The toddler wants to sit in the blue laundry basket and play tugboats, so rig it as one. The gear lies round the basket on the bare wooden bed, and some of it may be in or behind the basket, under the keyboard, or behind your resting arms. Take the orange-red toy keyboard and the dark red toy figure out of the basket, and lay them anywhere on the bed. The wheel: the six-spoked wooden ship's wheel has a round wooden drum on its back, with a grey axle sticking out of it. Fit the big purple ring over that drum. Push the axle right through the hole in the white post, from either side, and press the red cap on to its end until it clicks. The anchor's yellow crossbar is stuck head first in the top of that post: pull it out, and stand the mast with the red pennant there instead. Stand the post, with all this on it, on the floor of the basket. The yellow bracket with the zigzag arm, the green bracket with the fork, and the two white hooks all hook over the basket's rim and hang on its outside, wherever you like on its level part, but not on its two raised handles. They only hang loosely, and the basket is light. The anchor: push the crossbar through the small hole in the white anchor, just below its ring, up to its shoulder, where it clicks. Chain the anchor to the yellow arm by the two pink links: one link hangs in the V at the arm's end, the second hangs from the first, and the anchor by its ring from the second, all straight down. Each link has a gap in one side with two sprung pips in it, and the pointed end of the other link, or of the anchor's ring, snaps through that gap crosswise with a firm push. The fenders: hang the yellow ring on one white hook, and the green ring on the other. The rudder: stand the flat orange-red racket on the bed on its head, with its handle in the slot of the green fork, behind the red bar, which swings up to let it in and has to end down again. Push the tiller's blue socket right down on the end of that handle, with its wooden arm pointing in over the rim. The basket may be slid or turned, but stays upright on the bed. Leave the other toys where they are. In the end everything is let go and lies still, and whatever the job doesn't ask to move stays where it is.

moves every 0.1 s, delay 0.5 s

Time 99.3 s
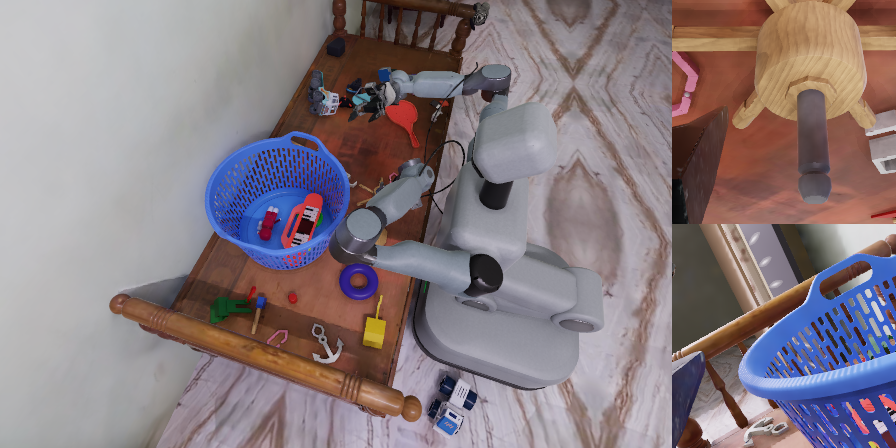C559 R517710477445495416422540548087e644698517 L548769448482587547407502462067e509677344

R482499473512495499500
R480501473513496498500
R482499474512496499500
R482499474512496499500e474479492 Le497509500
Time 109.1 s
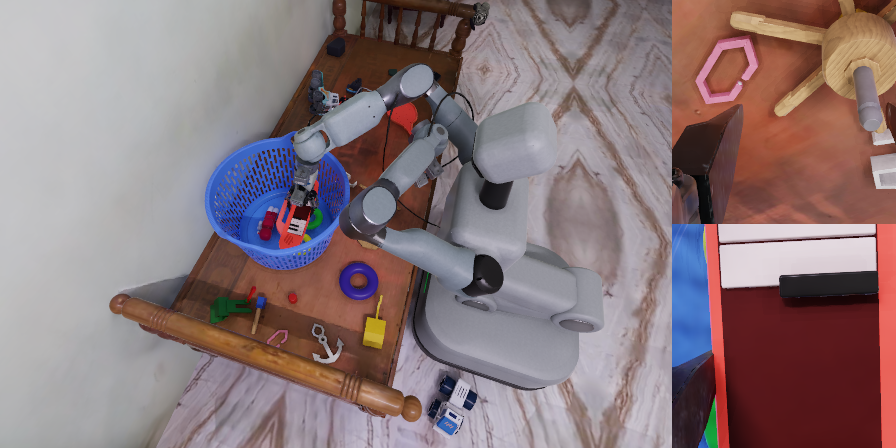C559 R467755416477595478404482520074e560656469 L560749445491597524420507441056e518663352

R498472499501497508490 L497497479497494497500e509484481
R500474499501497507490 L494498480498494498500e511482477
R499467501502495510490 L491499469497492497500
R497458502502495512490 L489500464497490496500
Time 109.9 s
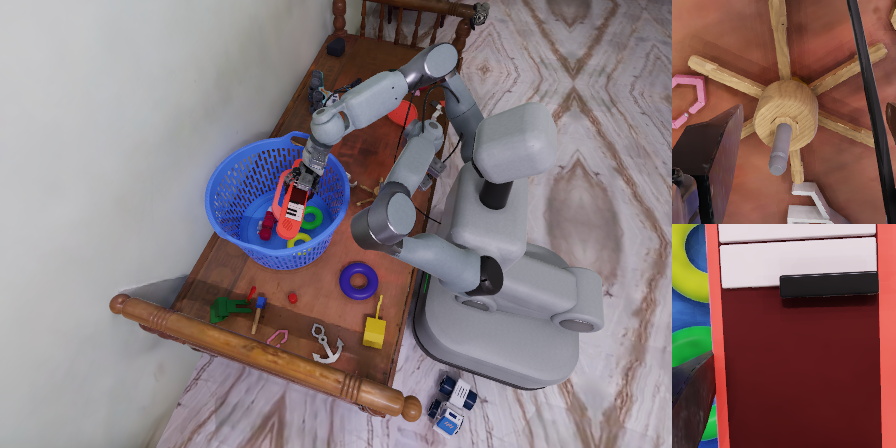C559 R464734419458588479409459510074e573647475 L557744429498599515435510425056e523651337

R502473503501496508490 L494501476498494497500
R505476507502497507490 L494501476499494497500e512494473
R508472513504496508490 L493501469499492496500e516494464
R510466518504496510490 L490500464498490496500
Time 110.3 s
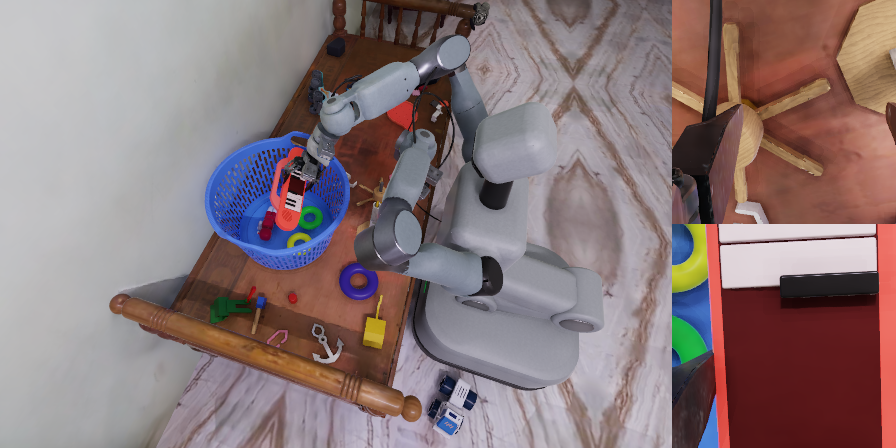C559 R464721422446582480416446503074e582643478 L553744415503599512446512417056e525650323

R508477510503498507490 L494501476498494497500
R512486513503498504490 L494501477499494497500
R517489521503497503490 L493500469499492495500e516503465
R519486528503498503490 L492500464499491495500e521503461
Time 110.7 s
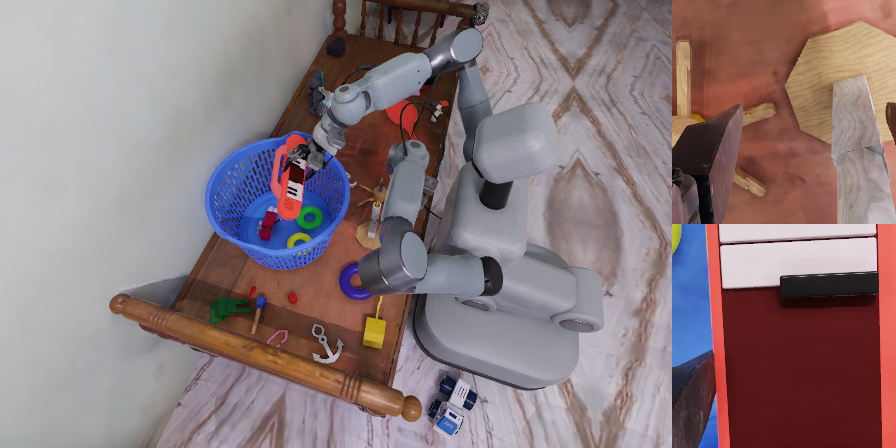C559 R465713426440577480421438497074e589641482 L551745406506599512454513412056e527651311

R513490516502499502490 L493500477499494497500
R514492516501499501490 L494503477499494497500
R518495523501498499490 L491504470500492496500
R520494529501498499490 L490504466500491495500e522512464
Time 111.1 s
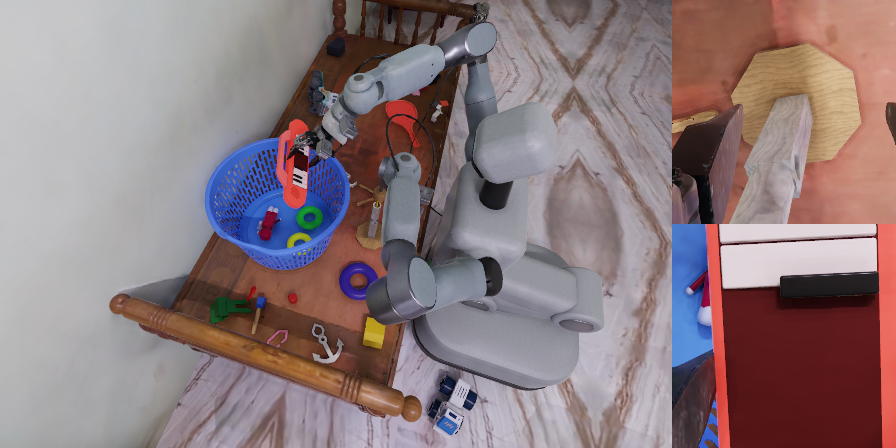C559 R470706434435574482426433491074e599640486 L548745394512599510465514408056e531653298

R513494517 L493503478500495497500e520499480
R513495517500499499490 L491506479500494498500
R518498522500499498490 L488510473501492497500
R519497529500500498490 L487512469501491496500
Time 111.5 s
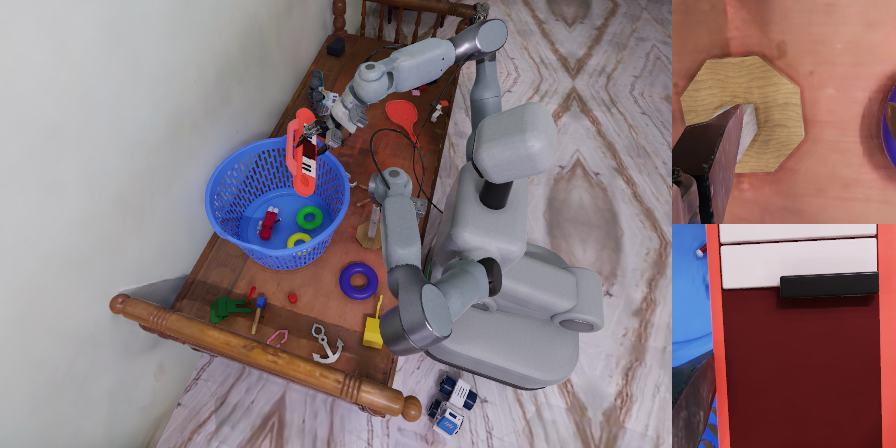C559 R477705444435574483426433488074e608642491 L545745382515598511475515404056e537657286

R513497517 L493507480501494497500e517508482
R512497517500499498490e510511511 L491510483502495497500e517507485
R516500523500499496490e511514512 L485515477502493498500
R517499528499500497490 L484519474503491497500
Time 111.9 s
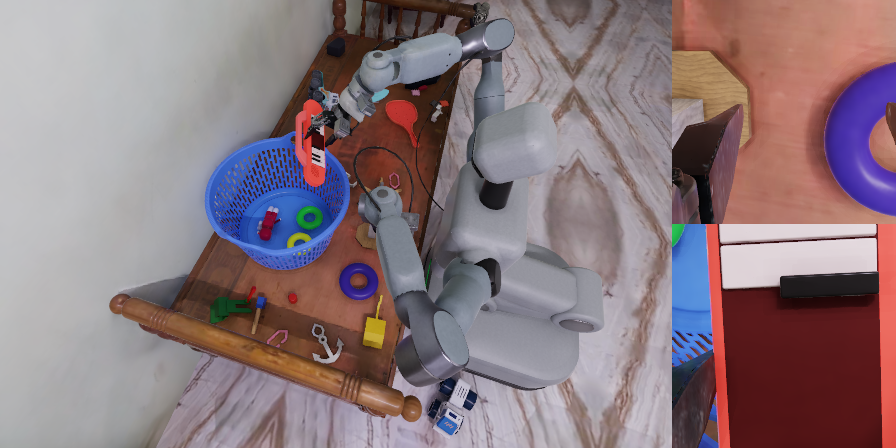C559 R483705454438577483425436486074e615645496 L540748371519597513485516402056e544662274

R511498518 L490511484502494498500
R511499518499500498490 L489513486502495498500e512513489
R515502523500500495490 L484518482503494499500e516520485
R516503530500501495490 L482522479504492498500
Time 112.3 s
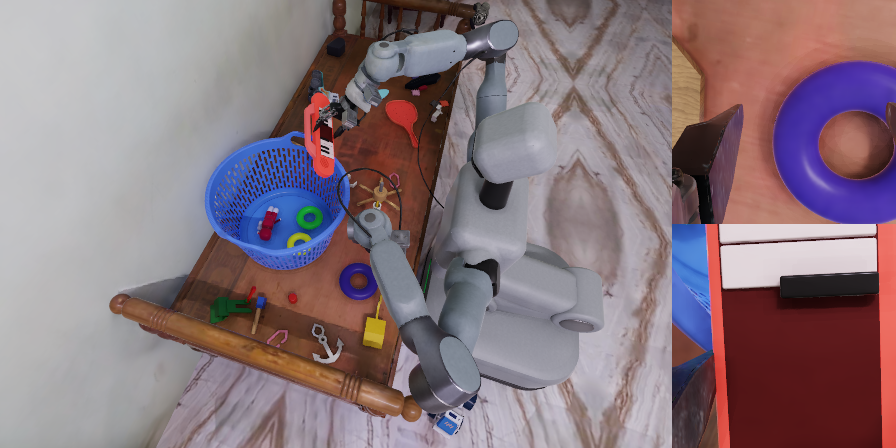C559 R491707465443581483421441484074e621650500 L535754361521596518496519402056e551672264

R510499519 L488514486503495498500
R509501519499501497490 L488514486503494498500
R513504524499501495490 L483519482503493499500
R514507530499502494490 L483522480504492498500e516546490
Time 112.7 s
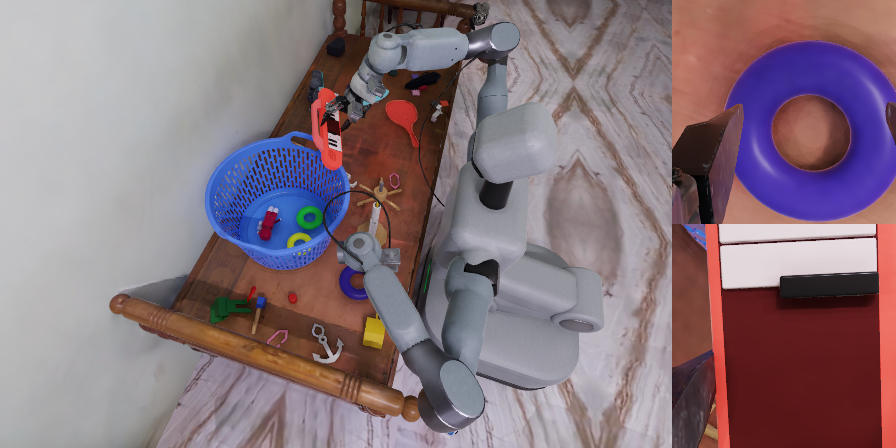C559 R496709473448584483418446484074e624653503 L530760354522595523504522403056e555682257

R509504520499502497490 L488514487503495498500
R508505519499502497490 L495505496502498499500
R512509523500502494490 L498500499
R513511529500503493490
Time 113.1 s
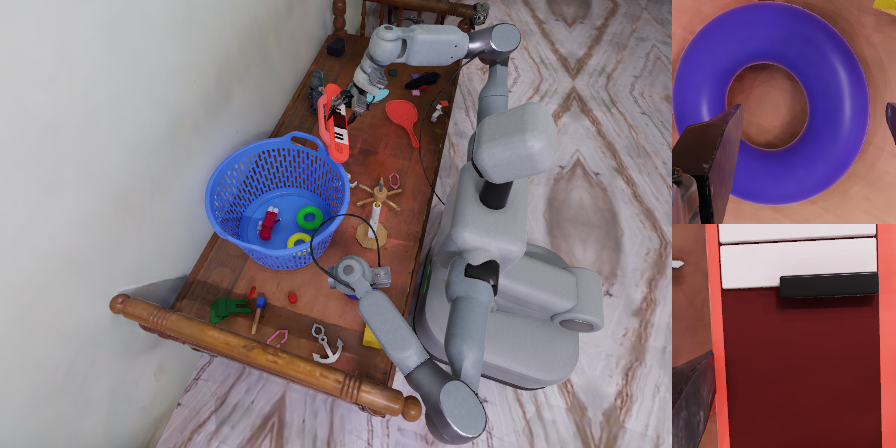C559 R502712483454587484414452485074e626655505 L524768347521593529512526404056e560696252

R508506519499502496490
R508508517499503496490e499494496
R511514520499503495490e498493495
R513517526499503494490
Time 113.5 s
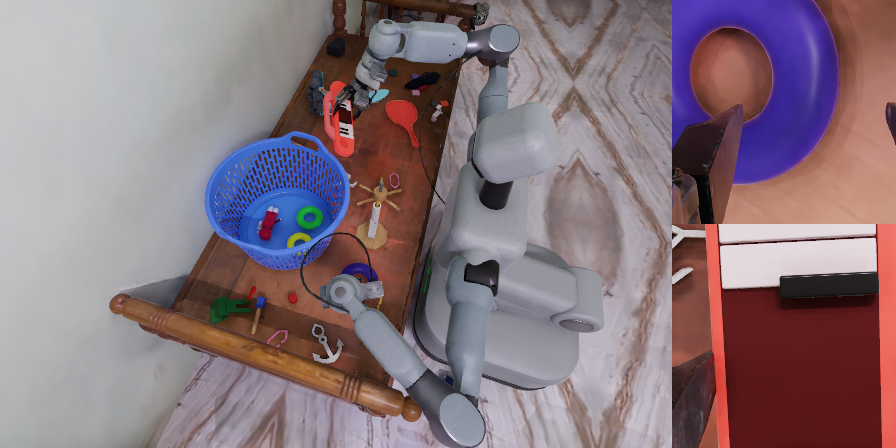C559 R507717492461591485410459488074e626657506 L521771344522592532517529406056e564705250

R508509517499502496490
R507512514499502496490
R509518516498502496490e496496498
R512524520498503495490e494496497
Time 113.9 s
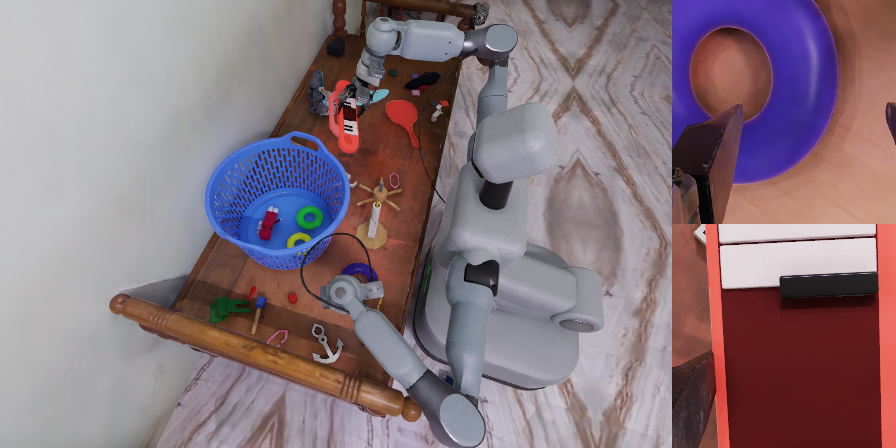C559 R512724503470594486406468492074e625657506 L521771344521592532517529406056e564706250

R508514514499502496490
R507514511499502497490
R509520513498502497490
R512527516497503495490e493501500
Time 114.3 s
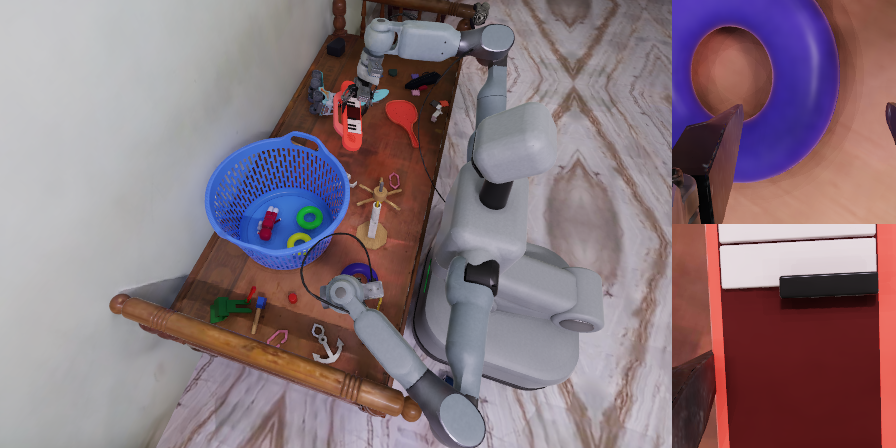C559 R517732510476596485403475496074e623656505 L521771344521592532517529406056e564706250

R507517510498502497490e492495496
R506516510499501498490
R507522511498502497490
R511530513497503496490
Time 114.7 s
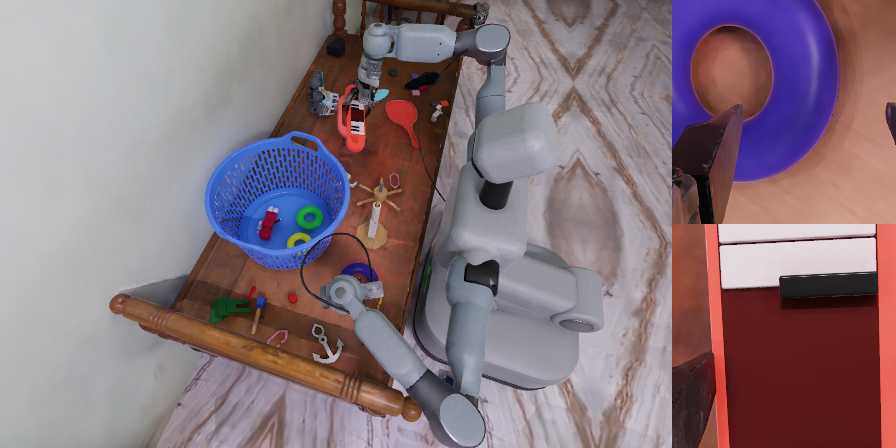C559 R520739515481597484402481498074e621656505 L521771344521592532517529406056e564706250

R506518508498502498490
R506518508498502498490e492499499
R506523509498502498490e489500499
R512530513498502496490
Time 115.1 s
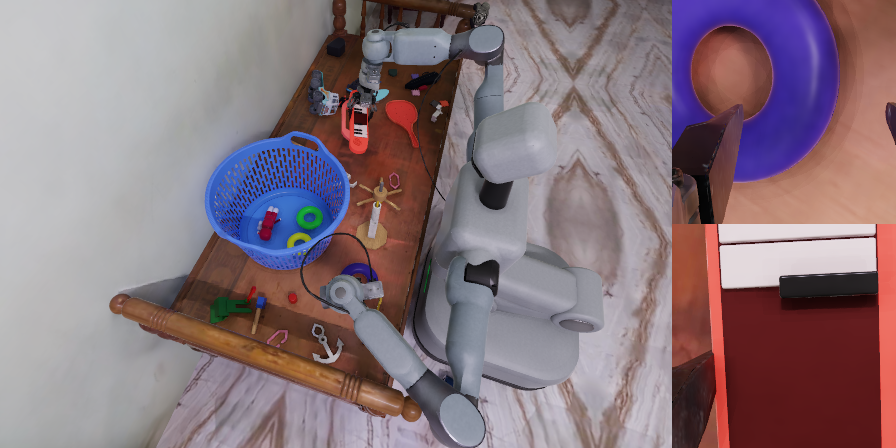C559 R525749521487597482401487502074e619657506 L521771344521592532517529406056e564706250

R506518508498501498490 Le500494500
R505518508498502498490 Le500494500
R506524509498502498490
R509528510497502497490
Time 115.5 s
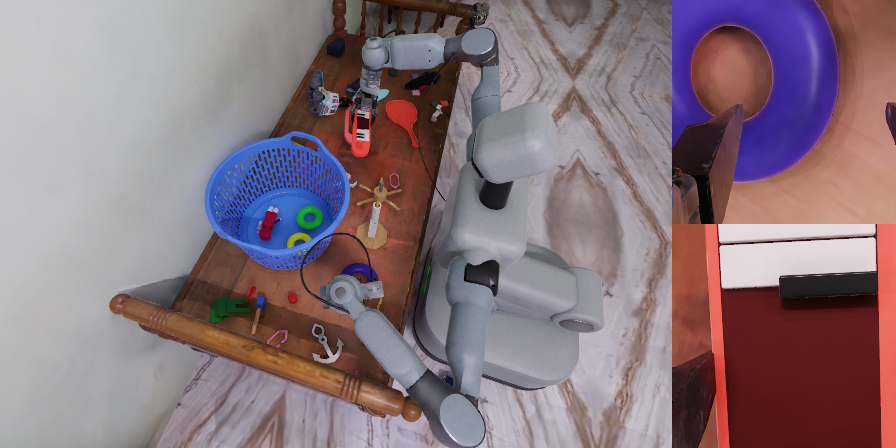C559 R528759525490597480401491505074e616659507 L521771344521592532517529406056e564706250

R506518508498502498490
R501515505
R499515502499501500490
R501515501e492506501
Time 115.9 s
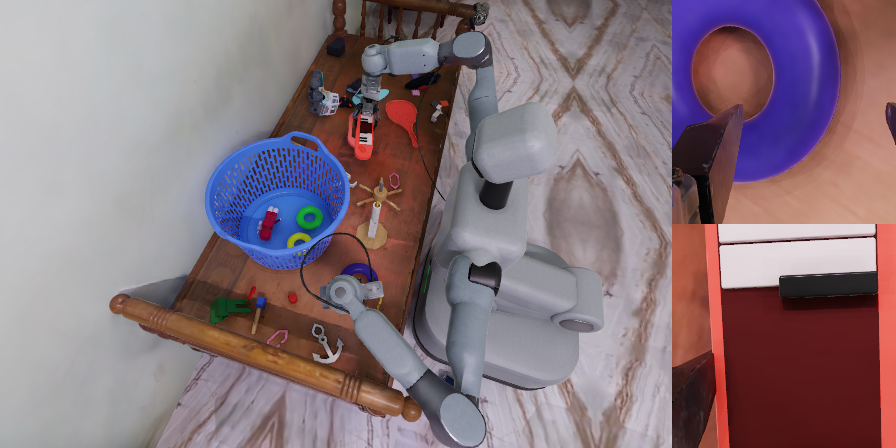C559 R533771529495597477400497508074e612663509 L521771344521592532517529406056e564705250

R498510501
R498507501499500500490 Le500489500
R498506501 Le501484501
R497504501
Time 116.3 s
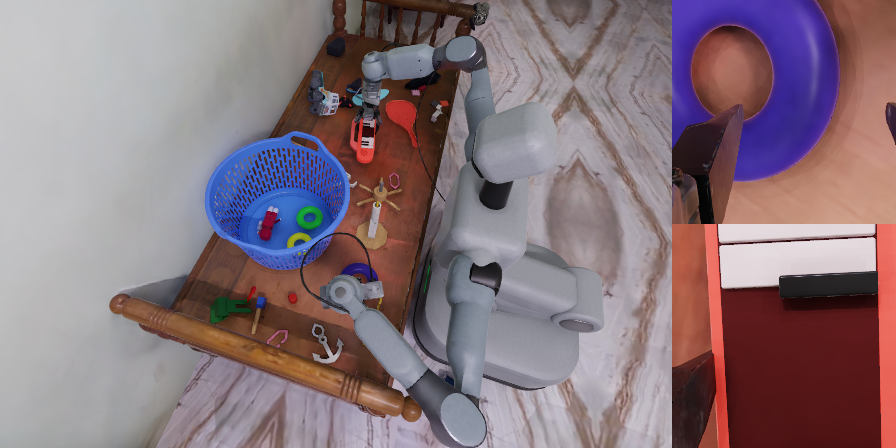C559 R535779532498597476400500509074e609667510 L521771344521592532517529406056e564704250

R496503500
R497504500500501501490 Le501477502
R497504500 Le501468503
R497502499 L500501497
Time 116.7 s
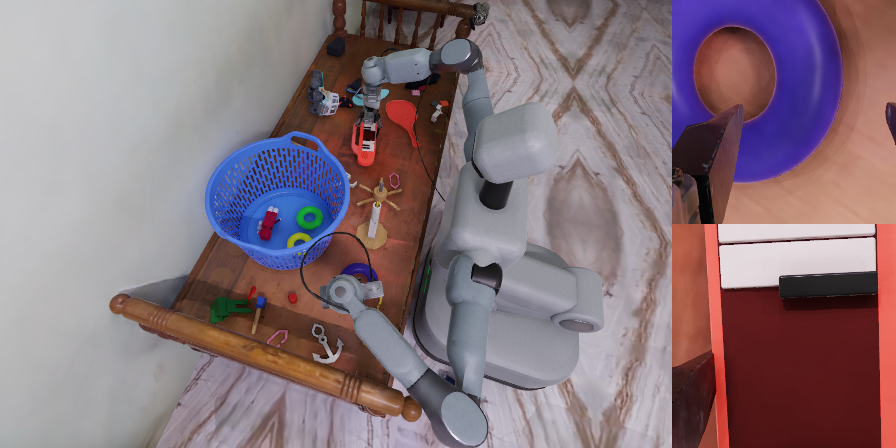C559 R537784532499597475400501510074e607668511 L521771344521592532517529406056e564701250

R497499499 L500502498
R496497499 Le500491502
R496497499 Le500491502
R496497499
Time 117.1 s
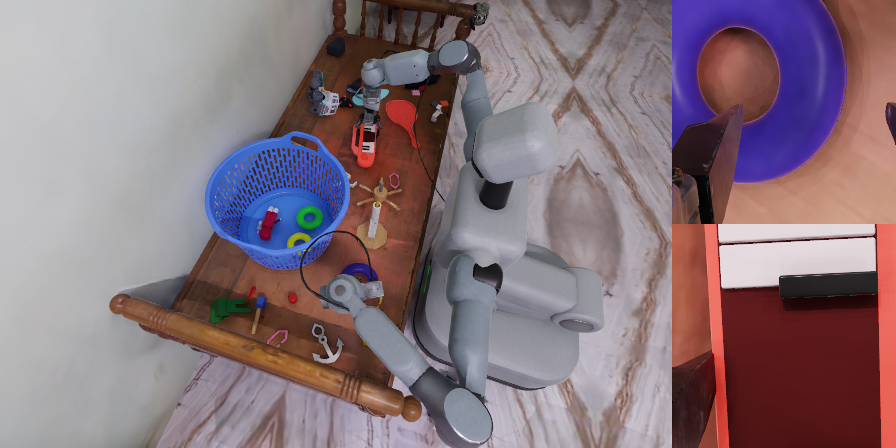C559 R536786533498597475401501510074e606669511 L521771344521592533517530406056e564695251

R496497499
R497498499
R498498499
hold
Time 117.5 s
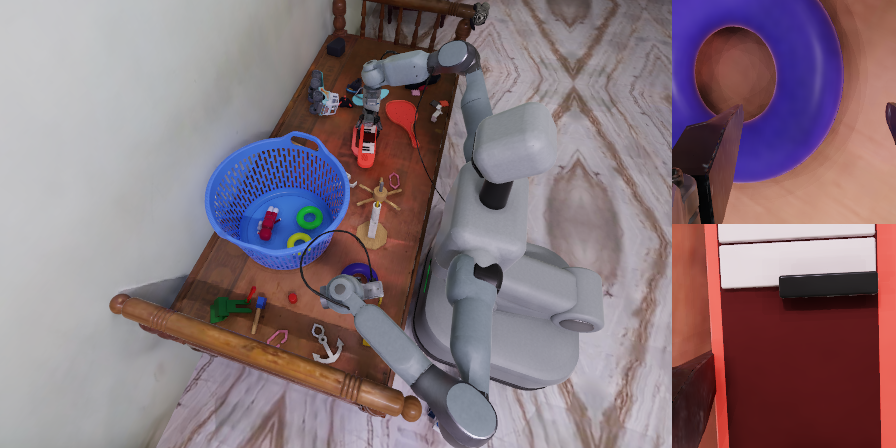C559 R537786533499597475401501510074e606670511 L521771344521592532517529406056e565691251

R499502499
R500506499
R501508499
R501506499
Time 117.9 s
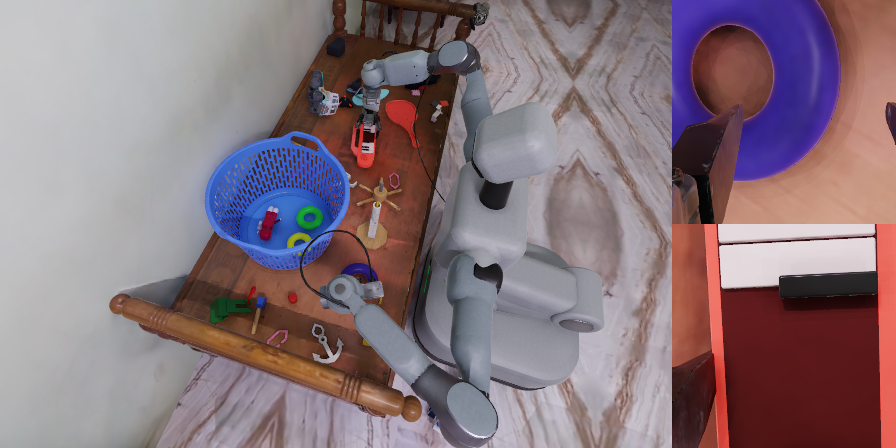C559 R536786533498597475401501510074e606670511 L521771344521592532517529406056e565690251

R500505499
R500506499
R500507499
R500505499e502508504
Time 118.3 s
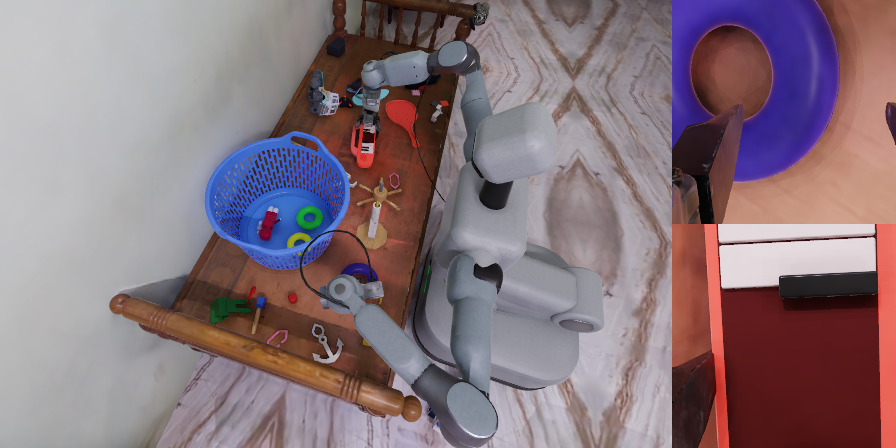C559 R536788533498597475401500511074e605670511 L521771344521592532517529406056e565690251

R500502499499499499514e503507504
R499501499499500500512
R498500500500500501510
hold
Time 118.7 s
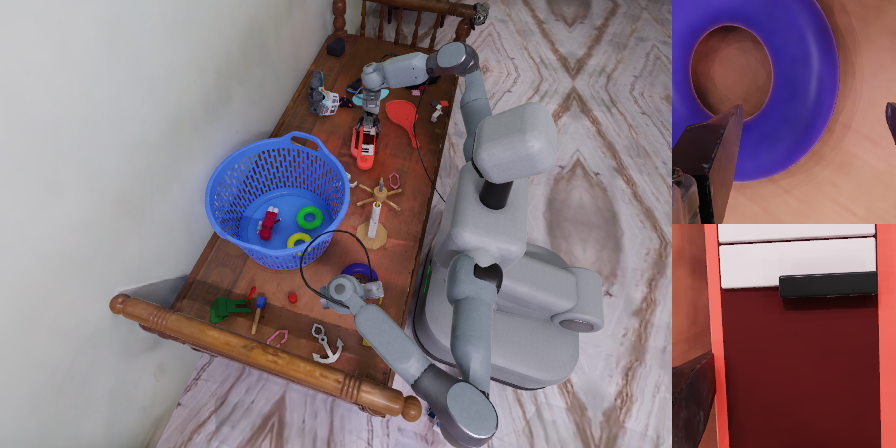C559 R536790533498597475401500511074e605672512 L521771343521592532517529406056e565690251

hold
hold
hold
hold
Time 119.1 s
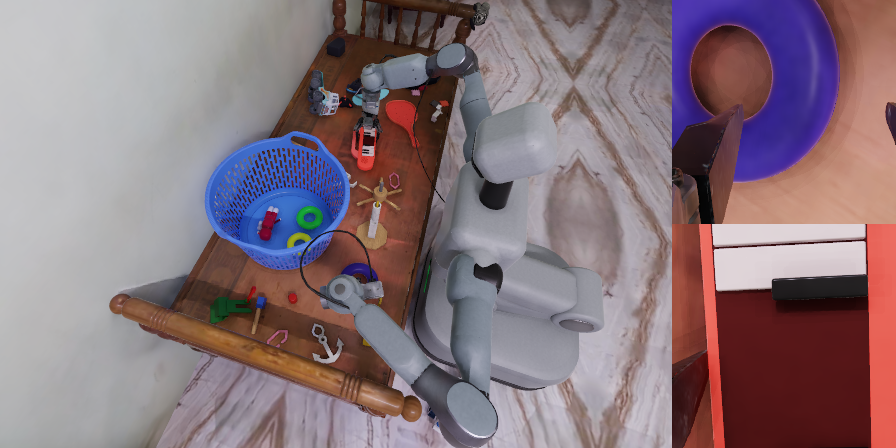C559 R536790533498597474401500510084e606673513 L521771343521592532517529406056e564690251

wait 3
L500512504
L500524507
L504528509e487494506
L506524509e487490507
L505520506
L504511504
L504508503
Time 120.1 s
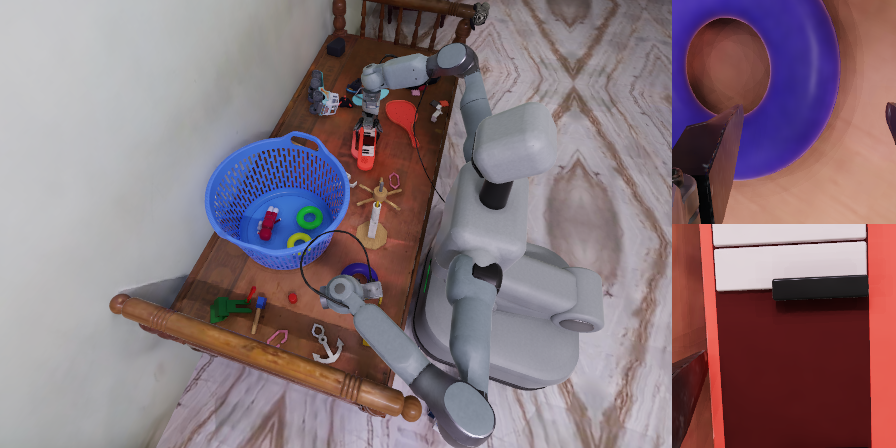C559 R536790533498597474401500510084e606673513 L520776345520593532517529406056e563690252

L503509504
L504509503
L503507503
L502507503
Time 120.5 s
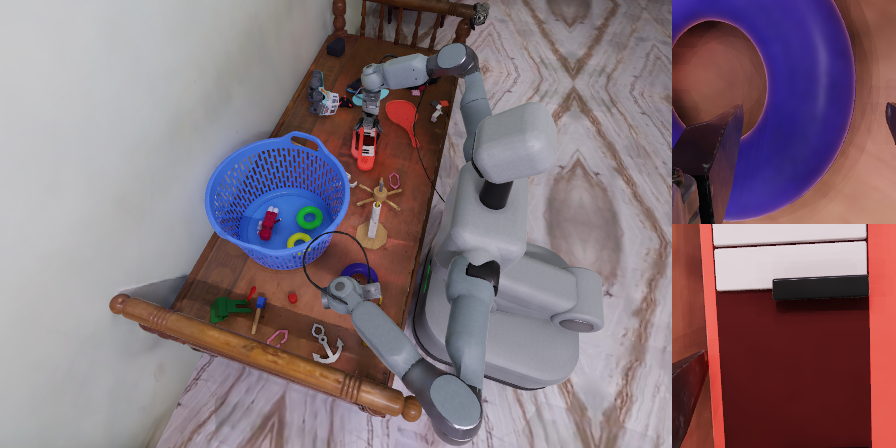C559 R536790533498597474401500510084e606673513 L522784347521592532517529406056e559688254

L503507503
L503506503
L503505503
L502503502e497504500
